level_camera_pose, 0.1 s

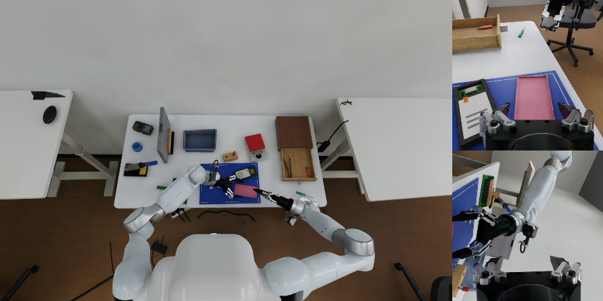R 165 1205 320, -91 -11 39, 1 -97 -26, 82. L 108 1354 358, 81 57 -12, -15 0 -99, 78. Camera 1375, 1 91 40, 100 -2 0
R541801330409489539501403474082 L527838340581557488485500401078

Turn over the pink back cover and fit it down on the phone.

R541801330409489539501404474083 L527841339581558488485500401079
